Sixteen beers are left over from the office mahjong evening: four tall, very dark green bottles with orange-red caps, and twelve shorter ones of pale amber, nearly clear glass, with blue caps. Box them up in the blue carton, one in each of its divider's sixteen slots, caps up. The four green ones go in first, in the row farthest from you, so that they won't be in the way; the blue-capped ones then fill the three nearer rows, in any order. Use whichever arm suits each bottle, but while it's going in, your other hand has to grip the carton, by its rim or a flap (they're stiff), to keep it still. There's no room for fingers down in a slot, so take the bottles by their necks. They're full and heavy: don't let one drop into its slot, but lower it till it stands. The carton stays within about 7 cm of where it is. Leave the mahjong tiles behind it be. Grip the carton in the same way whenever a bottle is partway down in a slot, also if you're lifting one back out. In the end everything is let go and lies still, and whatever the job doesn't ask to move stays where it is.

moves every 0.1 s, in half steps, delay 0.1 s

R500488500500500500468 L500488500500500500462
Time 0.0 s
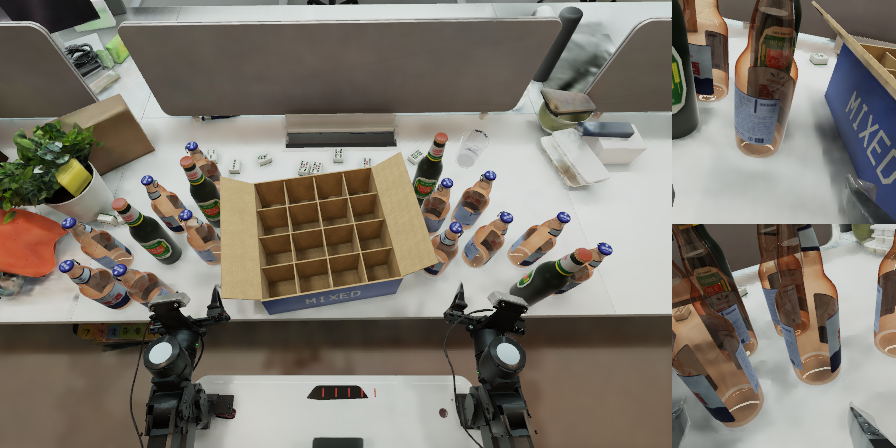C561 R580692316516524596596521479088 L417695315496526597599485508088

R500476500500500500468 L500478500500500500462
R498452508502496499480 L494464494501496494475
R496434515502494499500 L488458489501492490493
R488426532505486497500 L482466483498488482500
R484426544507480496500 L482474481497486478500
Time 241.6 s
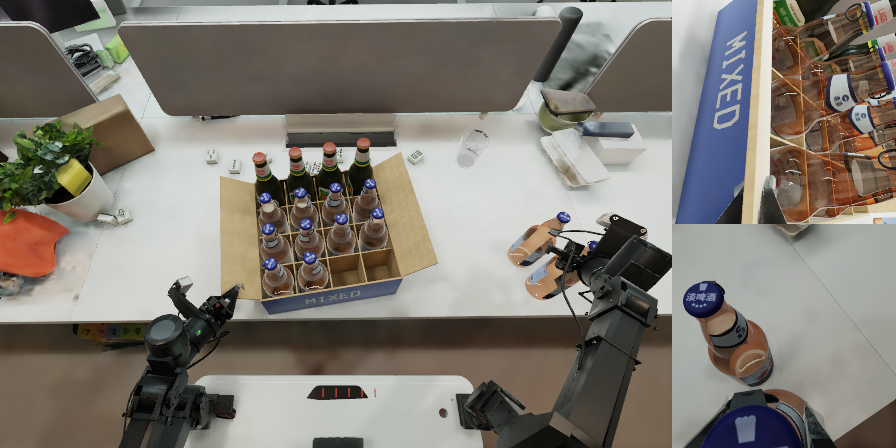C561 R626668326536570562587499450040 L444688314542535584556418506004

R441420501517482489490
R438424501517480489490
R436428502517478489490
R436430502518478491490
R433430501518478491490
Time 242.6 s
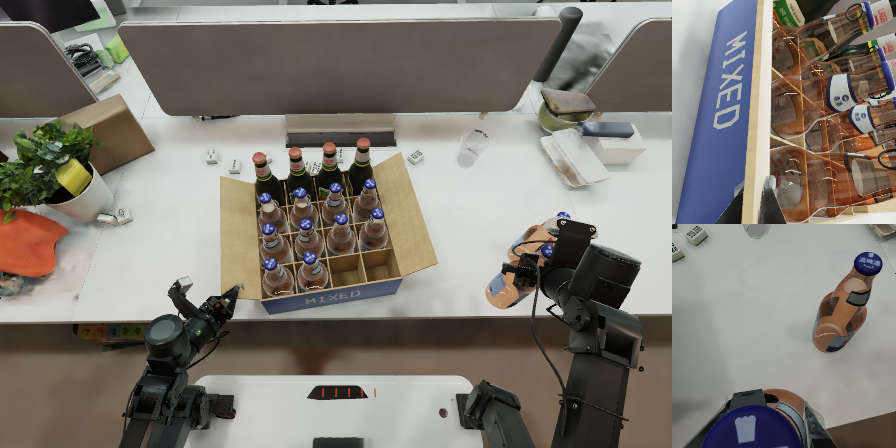C561 R594658319516571569598499478040 L444688314542535584556418506004

R432440500518472495490
R430440499519472497490
R430442499519470497490
R430442499519470499490
R431442501519470499490
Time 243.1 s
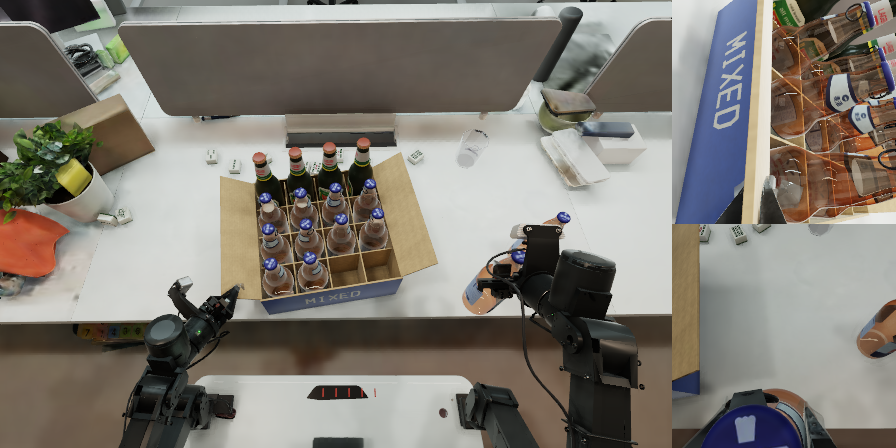C561 R576654315498571570600499503040 L444688314542535584556418506004

R428444500519470499490
R426444501520468501490
R427444503518470502490
R428444507519470504490
R426446511519470504490
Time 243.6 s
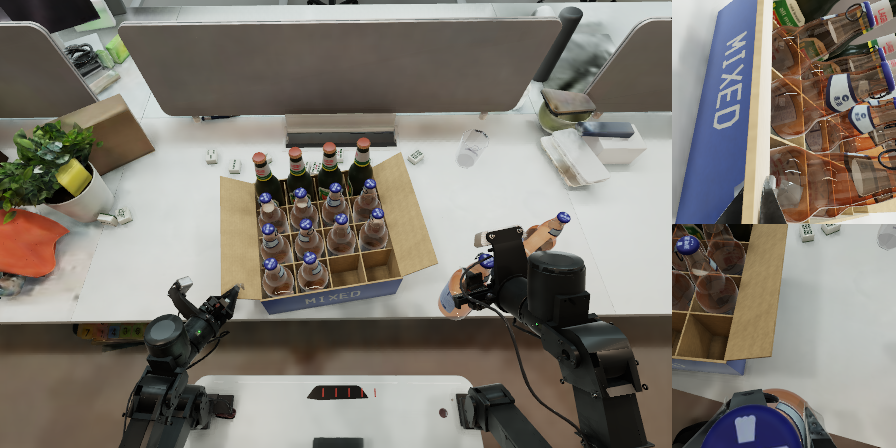C561 R560651312482572568596499526040 L444688314542535584556418506004

R424448512519472507490
R423448518519474507490
R421446522520474508490
R421444529521478510490
R421442529522480512490
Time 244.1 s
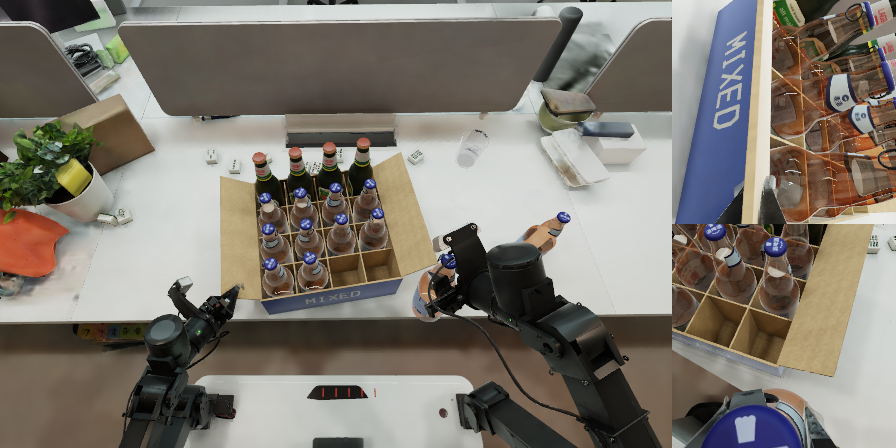C561 R543650311468573560588499548040 L444688314542535584556418506004

R421444533522482512490
R421446536521484513490
R421448541521486513490
R421448543520488515490
R422450545520490515490
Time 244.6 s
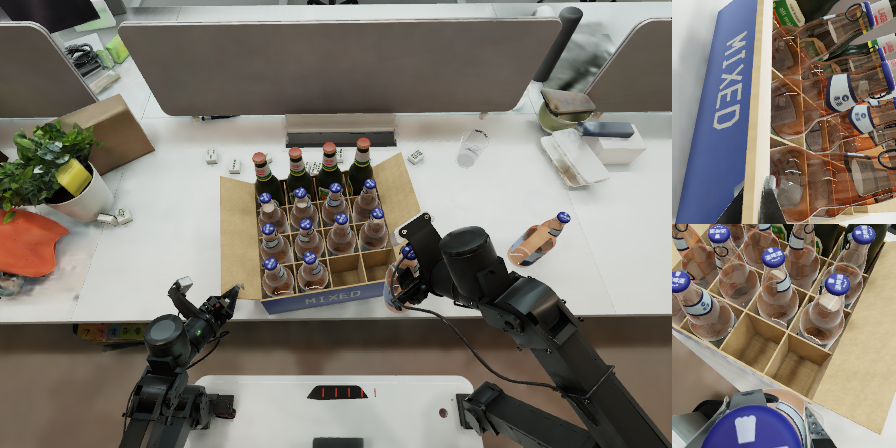C561 R527650315460573555580499560040 L444688314542535584556418506004

R422450550520492515490
R425452550520494515490
R431450548520496515490
R449448539520498515490
R457446536520498515490
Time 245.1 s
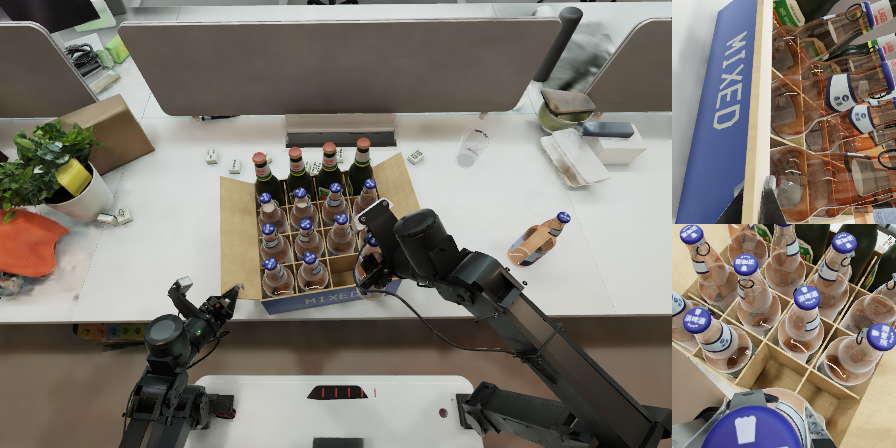C561 R512652323456573552576499565040 L444688314542535584556418506004

R460448534518498517490
R460450534518498517490
R465450531517498515490
R469452526517498515490
R476452521517498515490
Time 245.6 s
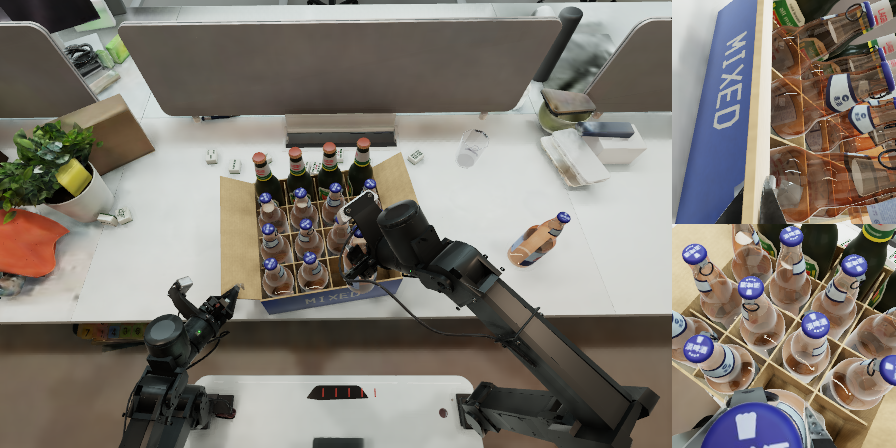C561 R507653327455572553575499566040 L444688314542535584556418506004

R476454518516498513490
R475456519516498513490
R473460521516498513490
R475462519516498513490
R480460516513498513490
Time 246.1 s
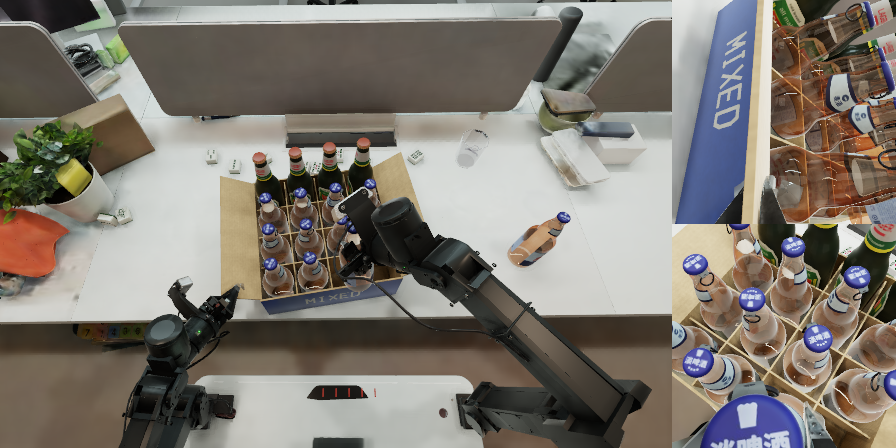C561 R505653329454571554575498566040 L444688314542535584556418506004

R482460512513498513490
R485460510512498511490
R485460510512498511490
R485462510512498511490
R487460509512498511490
R488462508512498511490
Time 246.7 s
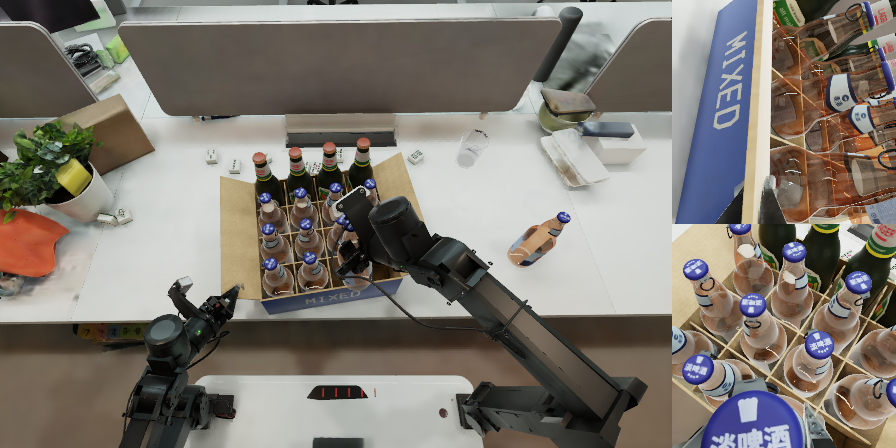C561 R503653330453570554575498566040 L444688314542535584556418506004

R491466508511500509490
R494472506507500507490
R499482503505500504490
R503492501
hold
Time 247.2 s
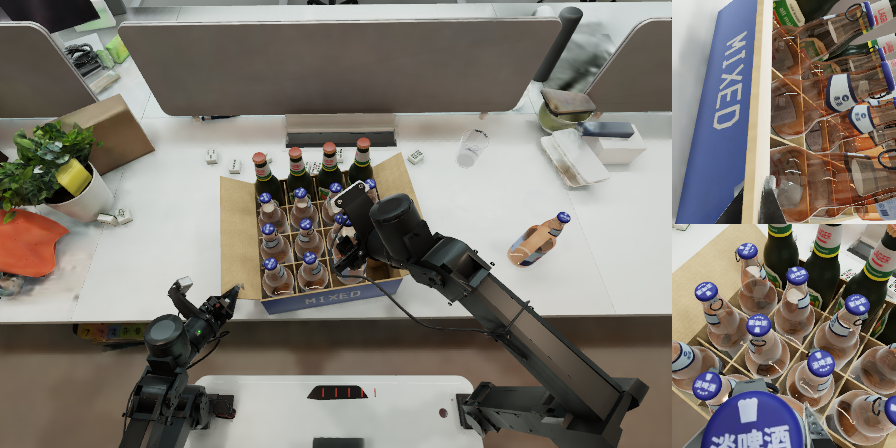C561 R502649331450566557574499567040 L444688314542535584556418506004

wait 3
R503504498497500499490
R506506494495500496490
R505506489492500496490
R508506487491500494490
R506508491491500494490
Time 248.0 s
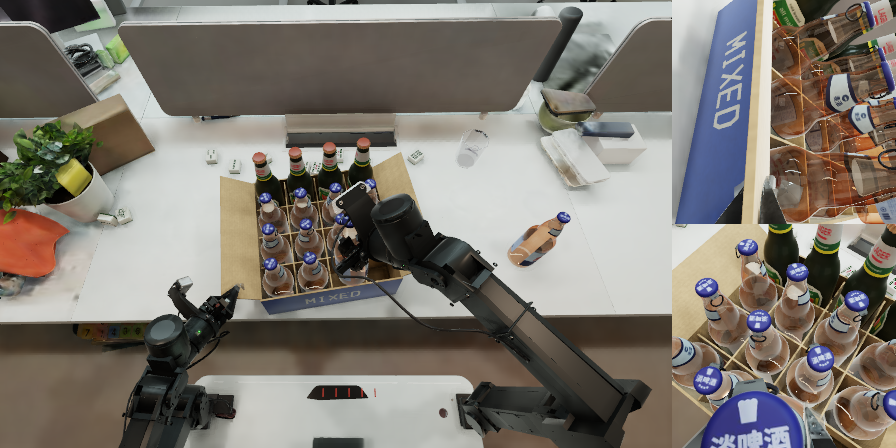C561 R503649330451567556574499567040 L444688314542535584556418506004

R503514493492500496490
R501524494492500496490
R501532494492500496490
R502544496493500497490
R501548497
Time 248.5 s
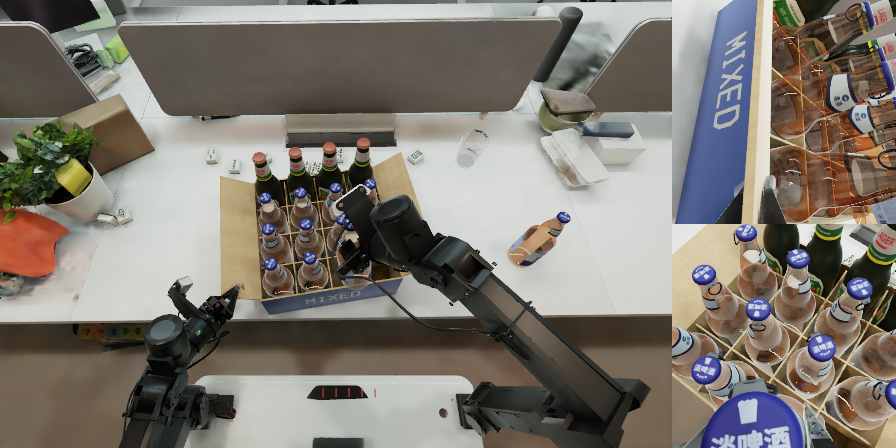C561 R504652329453570554574499567040 L444688314542535584556418506004

R499556498
R501582497495500496490
R503606493489500491490
R509624484482500483490
R515628476476498478490
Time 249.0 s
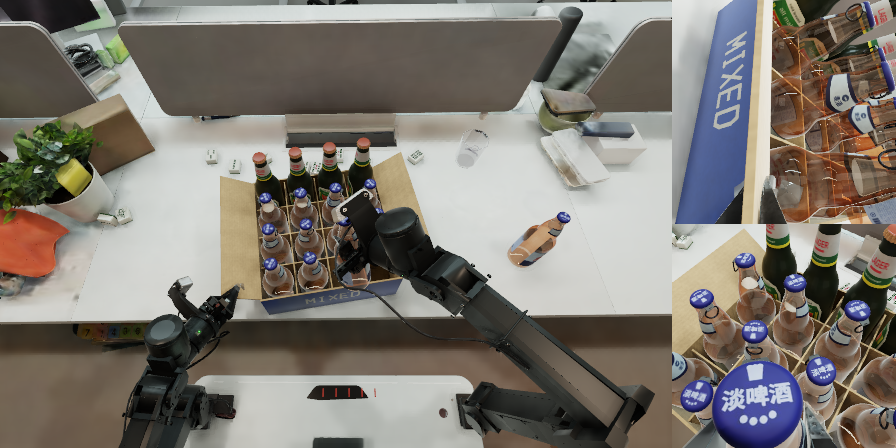C561 R501653332446557562575500566040 L444688314542535584556418506004

R521642467469498472490
R523638463464496468490
R525648459459496465490
R528648455458496463490
R527646453458494463490
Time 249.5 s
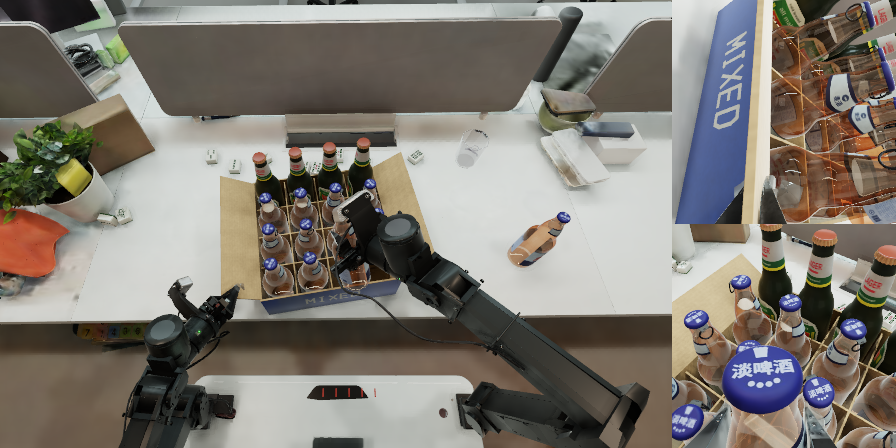C561 R500653335443548567576500565040 L444688314542535584556418506004

R528646452456494460490
R529646449456494460490
R529646449456494460490
R530646448456494460490
R530646448456494460490
R530646448456494460490
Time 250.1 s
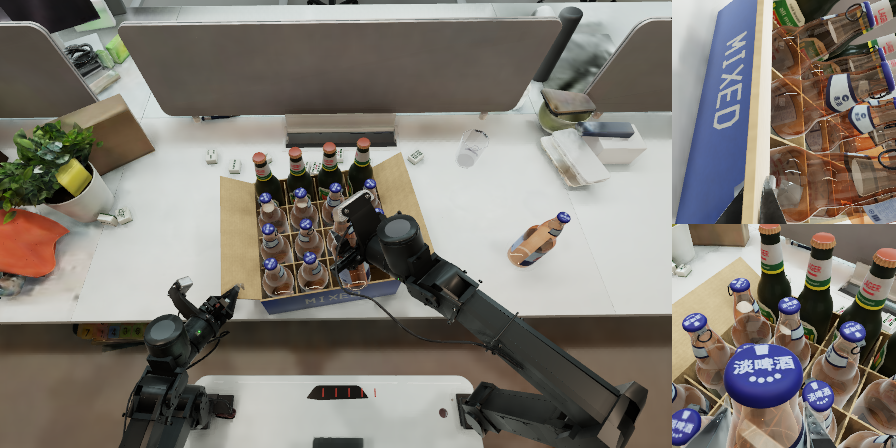C561 R499653336443547567576500564040 L444688314542535584556418506004

R529646449454494461490
R529646449453494459490
R529646449453494459490
R530646448456494460490
R530646448456494460490
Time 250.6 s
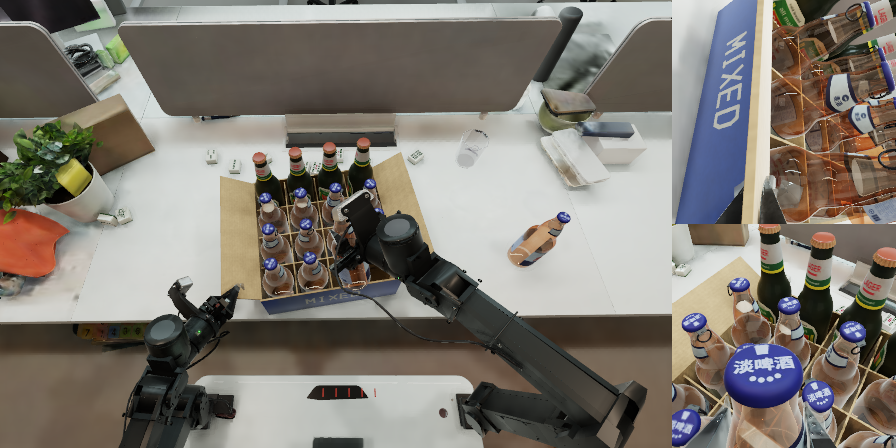C561 R499654336443548567576500564040 L444688314542535584556418506004

R500500500500500500490
hold
R501518497
R501518497495500496490
R501512497495500496490
R501504497495500496490
R501490497495500496490
R500474500
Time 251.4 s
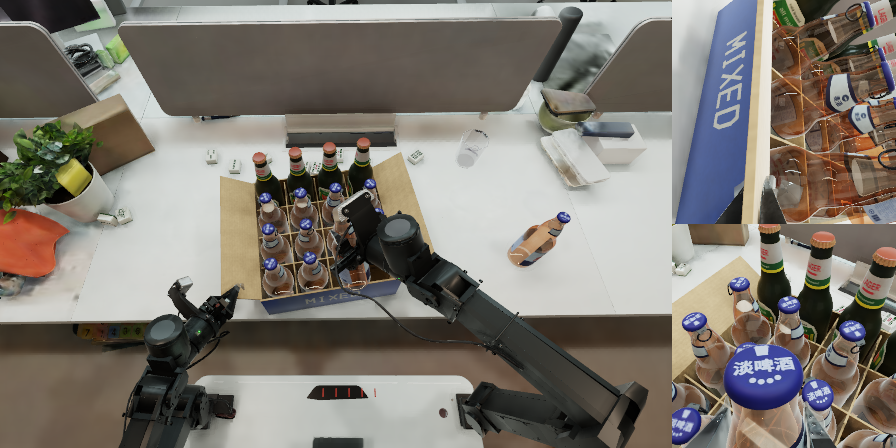C561 R500653335444549567576500564040 L444688314542535584556418506004

R498472501
R497474502
R499490496494498494490
R502500489488498489490
R506506484486498486490
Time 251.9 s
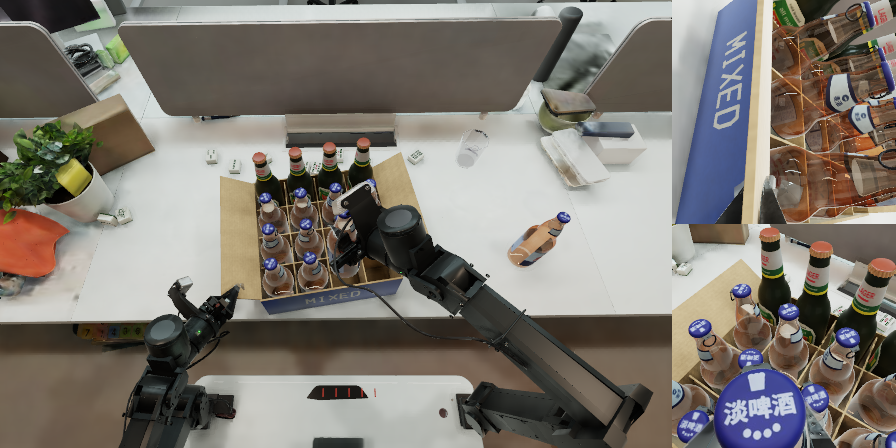C561 R500648335445553565576499565040 L444688314542535584556418506004

R505506482484496484490
R506506484484496484490
R504506488488498489490
R504508488488498489490
R504510485487498487490
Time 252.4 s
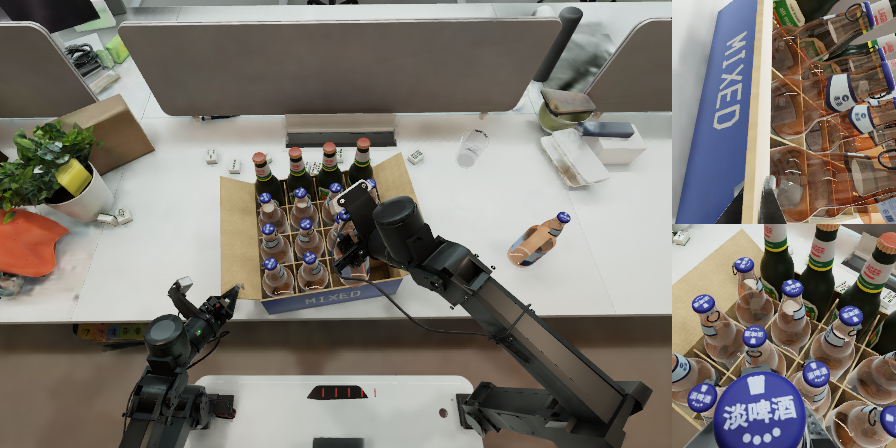C561 R502648332449562560575498566040 L444688314542535584556418506004

R503508491489498491490
R503508493494500494490
R501510497
R501508497
R501508497
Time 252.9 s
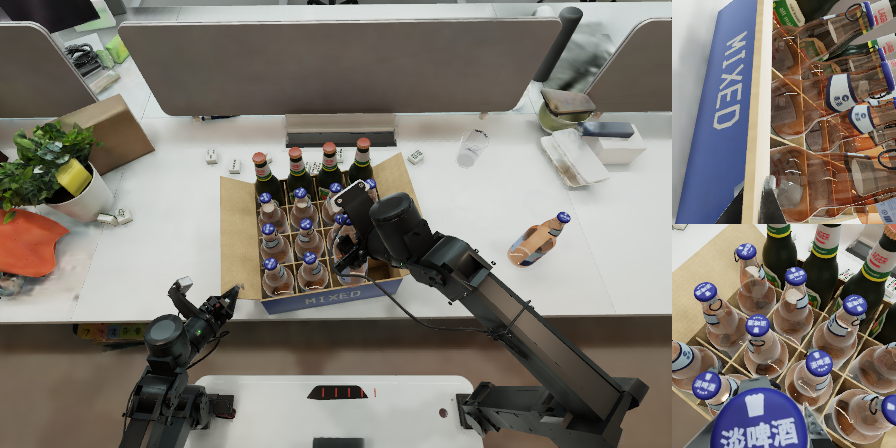C561 R502648331451566557575498567040 L444688314542535584556418506004

R502508499
R502508499
R500506500
hold
hold
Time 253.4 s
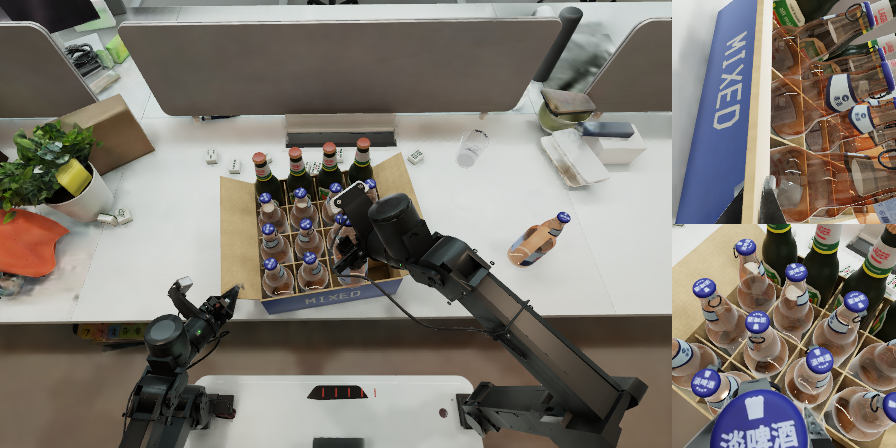C561 R502649330452567556575498566039 L444688314542535584556418506004

hold
hold
R499498498505500504490
R499496498510500508490
R499494498514500510490
R498488501515500512490
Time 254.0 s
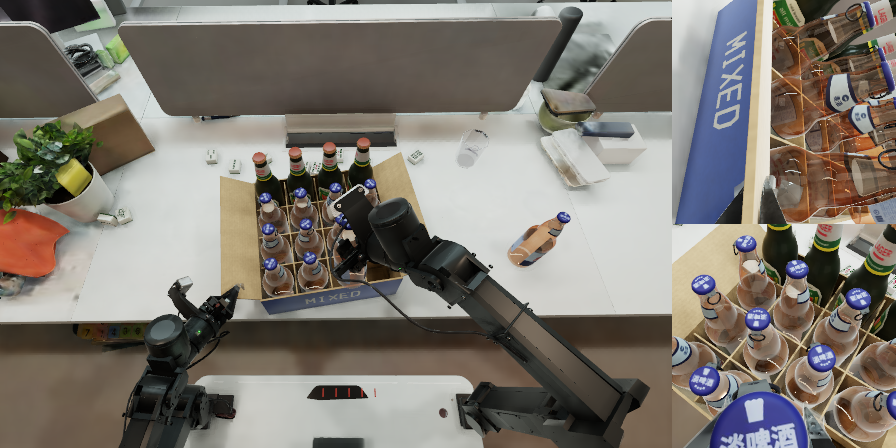C561 R502651329451565557575498567039 L444688314542535584556418506004

R497486502515500512490
R496488505513500508490
R498488504509500506490
R498488504506498506490
R499486503505500504490
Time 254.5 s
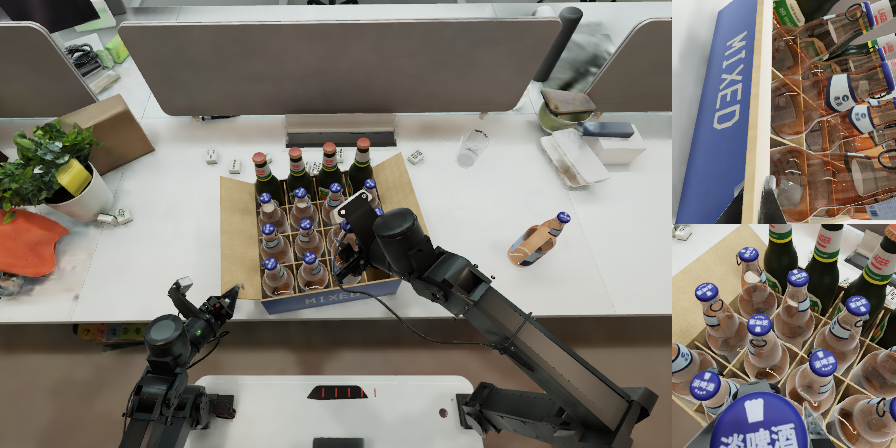C561 R502651329449561560575497566039 L444688314542535584556418506004

R498486504505500504490
R499490503
R499492503
R498496501
hold
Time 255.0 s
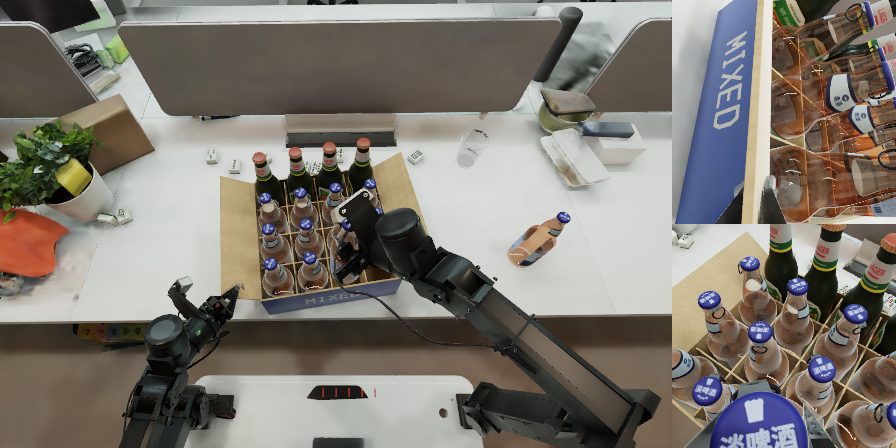C561 R502649330447558562575497566039 L444688314542535584556418506004

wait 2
R501504502
R503506501
R503512501
R501516502
R500522500
R497528499
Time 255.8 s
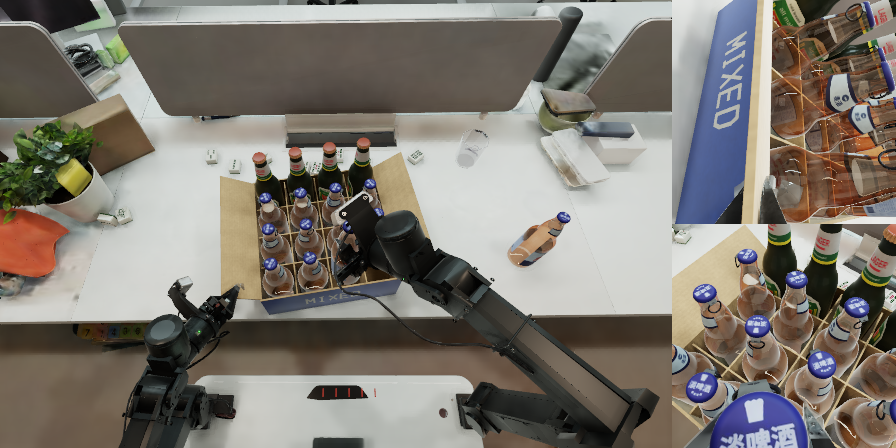C561 R502653330448559562575497566039 L444688314542535584556418506004

R498544501
R498560501
R498566501
R497560502
R497536502
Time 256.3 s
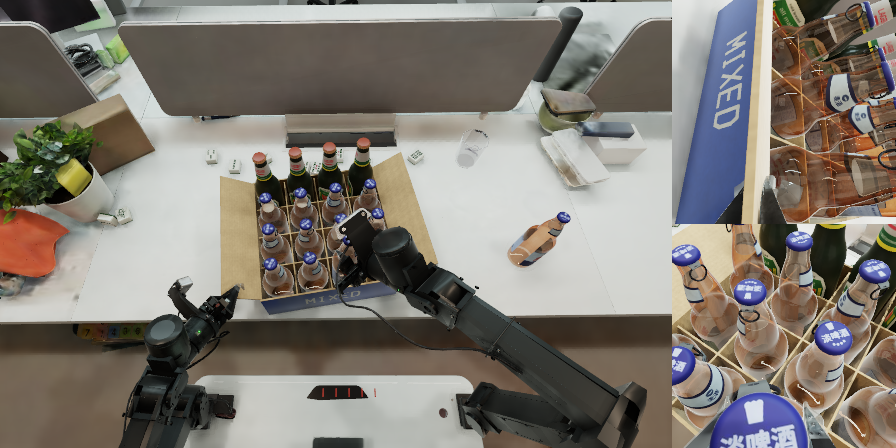C561 R502666330448560561575497566039 L444688314542535584556418506004

R496526501
R495524503
R497526502
R496522501
R496518501
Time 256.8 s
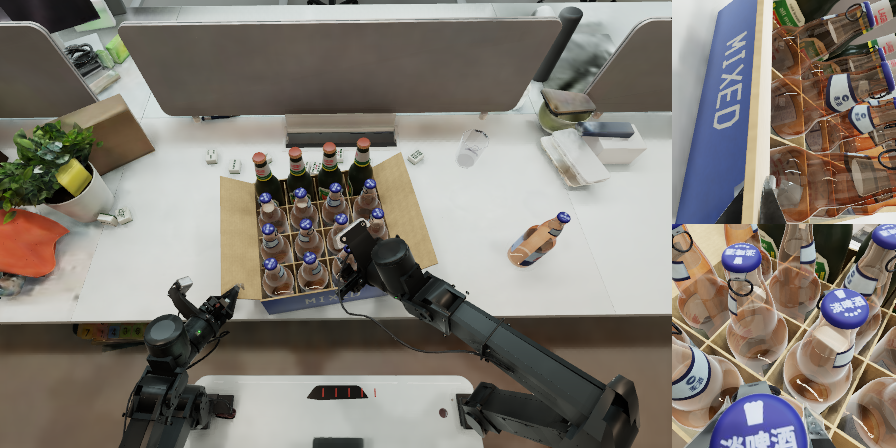C561 R503674330448559562575497566039 L444688314542535584556418506004

R497512502
R497512502
R497516502
R496518501
R497518499
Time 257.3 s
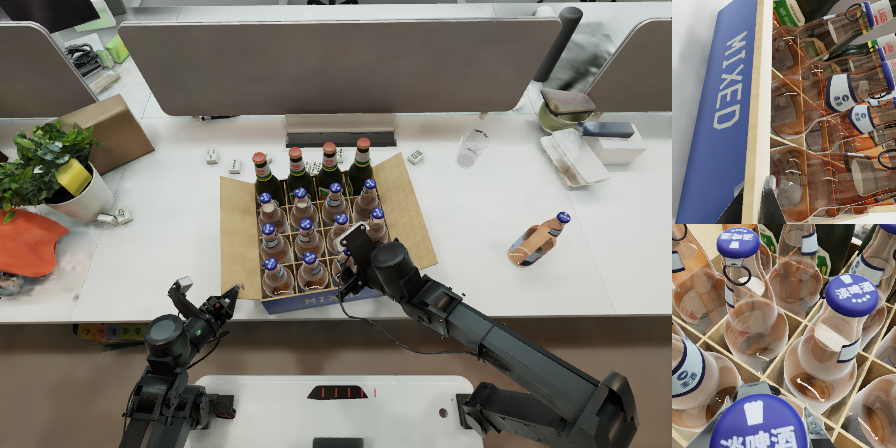C561 R502677330448558562575497566039 L444688314542535584556418506004

R498512501
R497504502
hold
hold
hold
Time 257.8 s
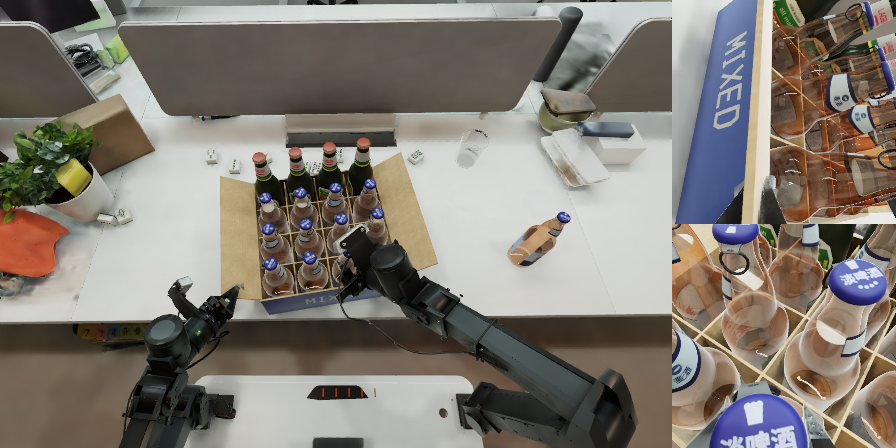C561 R502679330448558562575497566039 L444688314542535584556418506004

hold
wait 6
R501512497499498498490
R502526496498498497490
R502524496498500497514
R502518496498500497513
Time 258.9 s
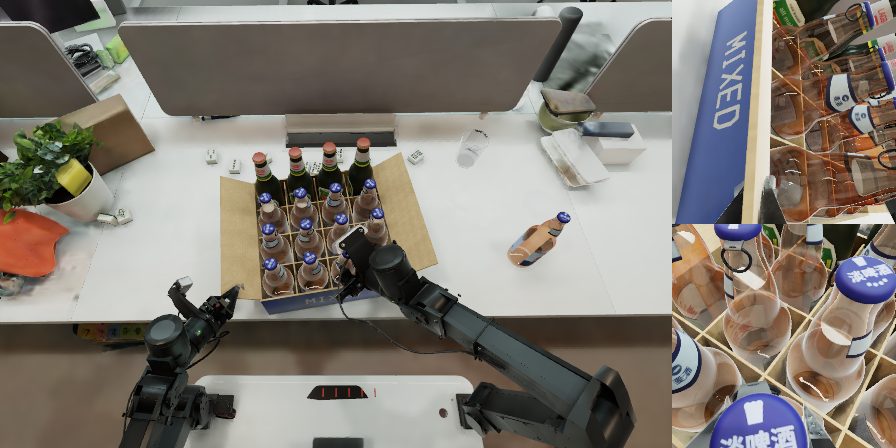C561 R502680330447558562574497567040 L444688314542535584556418506004

R507520496495500496511
R518554483484500484500
R522572478479500480500
R523572477479500480500
R527554475483500482511
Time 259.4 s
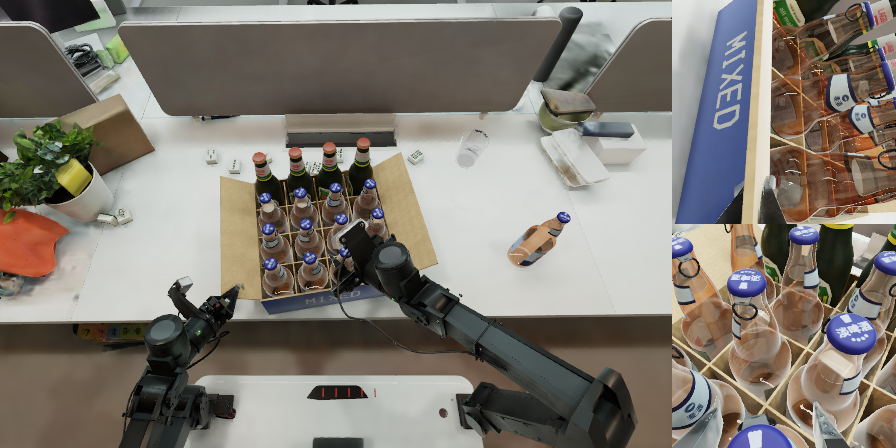C561 R500674332443551565574498567051 L444688314542535584556418506004

R527524472487500487511
R535496469493502493506
R543486467494502494500
R560494474493506493500
R574506481492510491500
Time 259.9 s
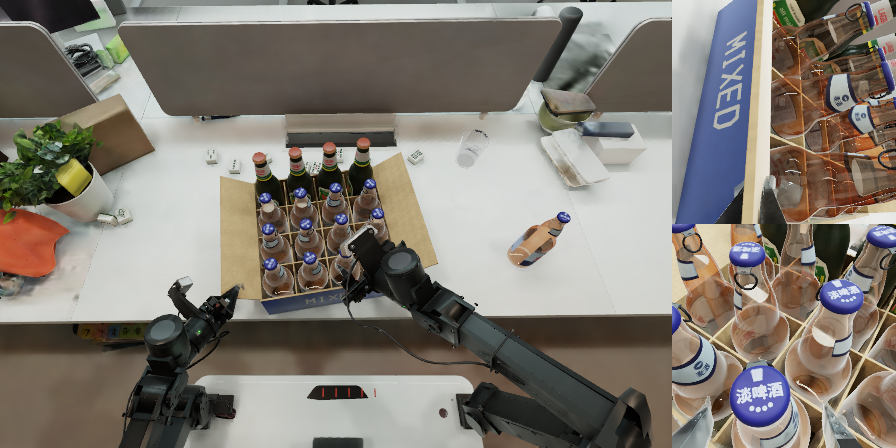C561 R507672327446554565575497566061 L444688314542535584556418506004

R580516490489514491500
R578518491489514491500
R578520494490516492500
R578520494490516492500
R577520496488516493500
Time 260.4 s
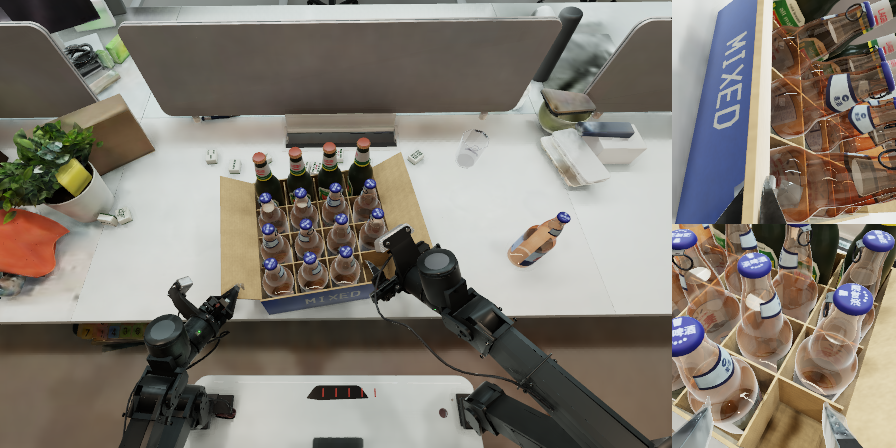C561 R525670328456555571584497555061 L444688314542535584556418506004

R577520496488516493500
R576520495488516493500
R576520495488516493500
R576520495487518494500
R573520494488518496500
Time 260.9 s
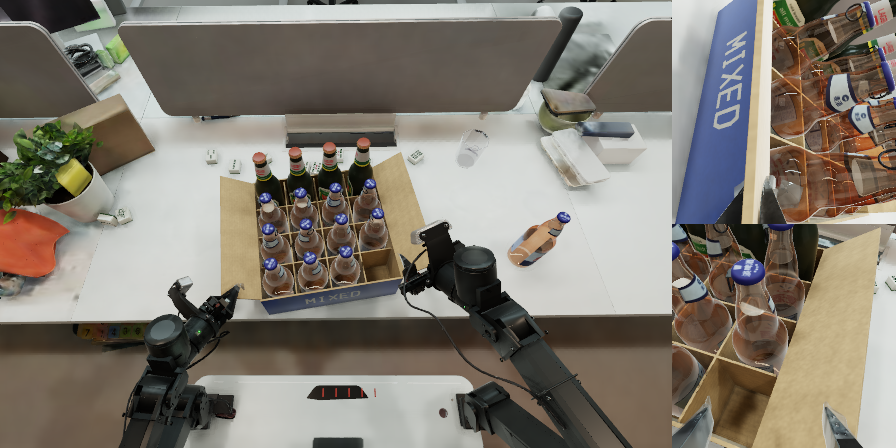C561 R543669330468557576591497541061 L444688314542535584556418506004

R573520494488518496500
R572518495488518496500
R572520495486520497500
R572516495487520499500
R570512496488520501500
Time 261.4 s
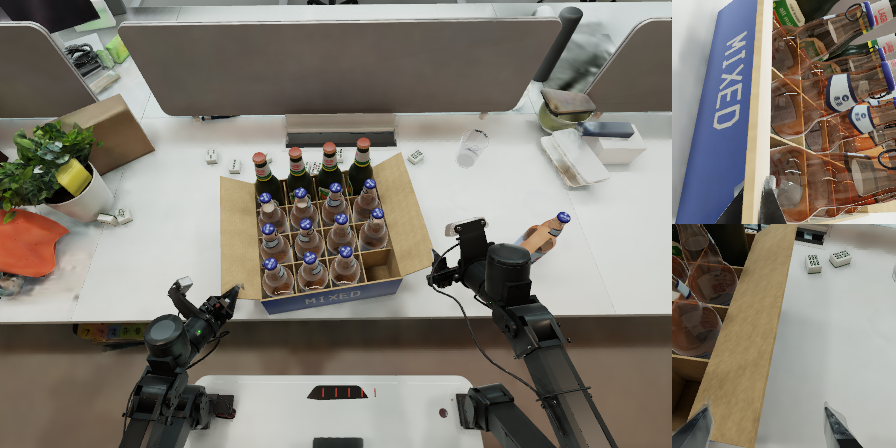C561 R561670332482560578597497524061 L444688314542535584556418506004

R570512496488520501500
R568514498488520501500
R567516496488520501500
R567514496488518501500
R567514496489518502500
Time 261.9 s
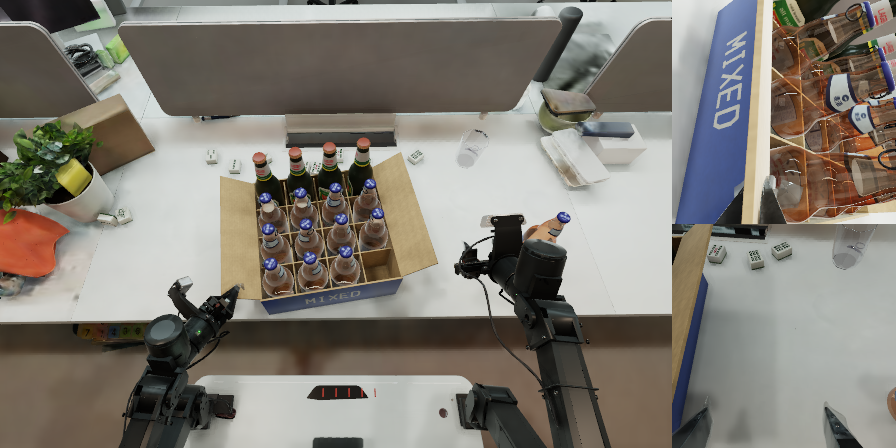C561 R577669334495561579600498508061 L444688314542535584556418506004

R565514497489518502500
R565512497489520502500
R567510499489520502500
R567512499491518504500
R565514497491518504500
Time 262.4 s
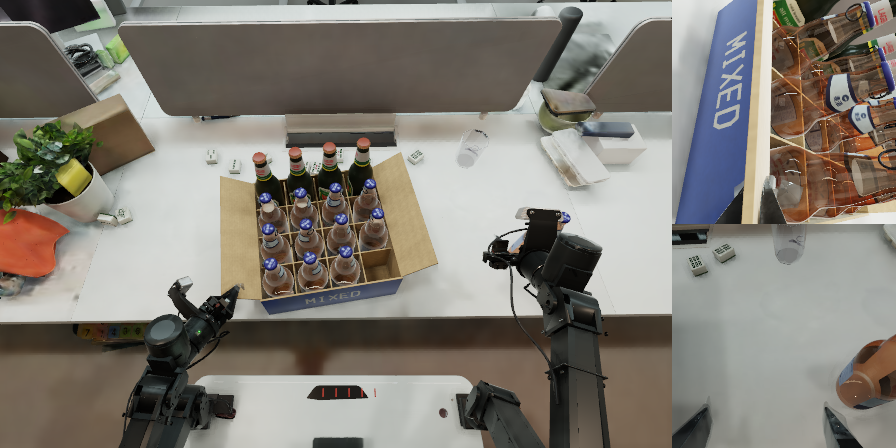C561 R594668336509562578599497490061 L444688314542535584556418506004

R564512498492518506500
R564508503493516504500
R560508503493514504500
R538508499495510503500
R528508495495508503500
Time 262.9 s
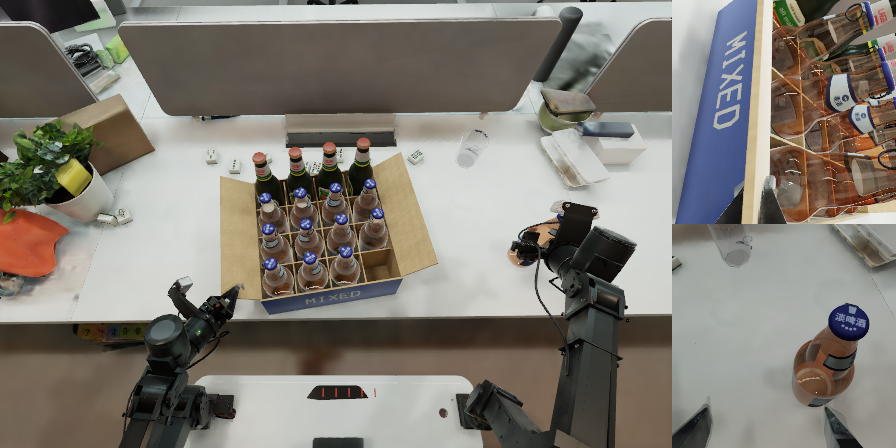C561 R611668337520564574597498475061 L444688314542535584556418506004

R528510495495508503500
R529512497493508504500
R522512497493508504500
R514510496495506503500
R513510494495504503500
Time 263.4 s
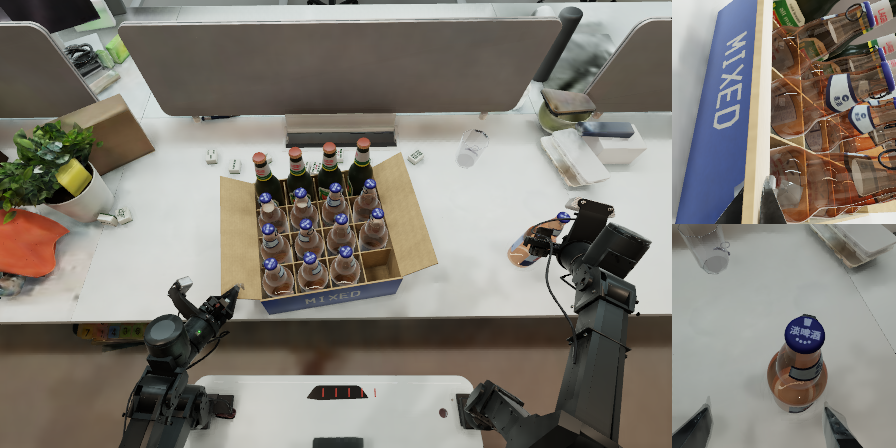C561 R617668338524564573595498470061 L444688314542535584556418506004

R513512494495504503500
R513512494493504504500
R511512495493504504500
R511512495494504506500
R506514494493504504500
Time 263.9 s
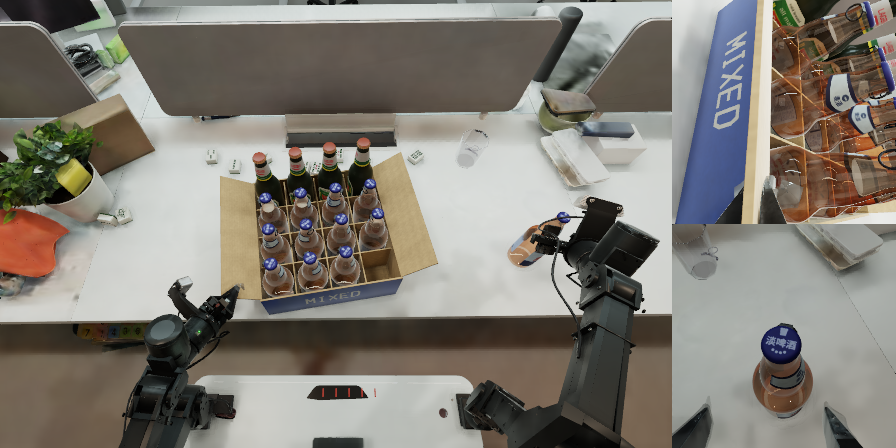C561 R621667339527564572594498467061 L444688314542535584556418506004

R500512493493502504500
R497512492495502503500
R496514491494502506500
R496514491494500506500
R494516492494500506500
